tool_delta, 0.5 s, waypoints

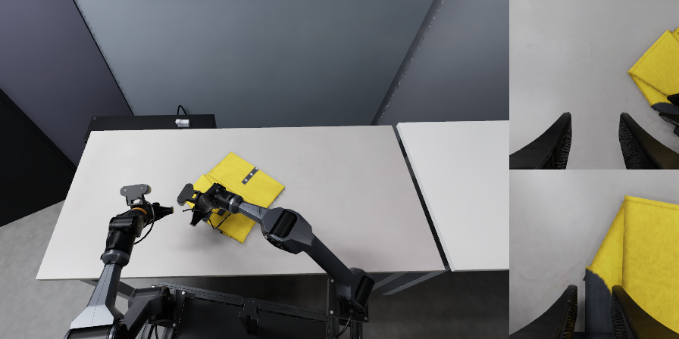R -218 983 453, -43 89 18, 40 1 92, 26. L -339 842 391, -10 79 61, 99 0 15, 36. Camera 1013, 0 84 54, 100 1 0

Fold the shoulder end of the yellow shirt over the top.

R492495519500501499499 L500500500500500500501
